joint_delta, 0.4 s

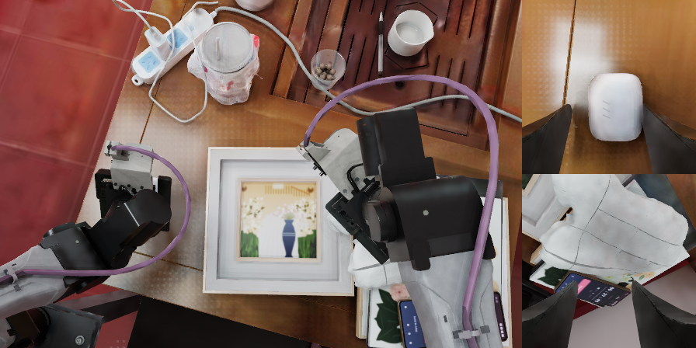R joints 24 98 96 -80 6 -34, 295 -208 199, 18 -4 -98, 83 -53 17, 51. L joints -39 82 30 -6 -32 -36, 262 182 21, 69 13 -72, 14 -99 -5, 66. Camera 198 -49 833, 19 5 -98, 26 -97 0

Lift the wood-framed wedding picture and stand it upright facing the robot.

R550593599499456412499 L538438599363539519501
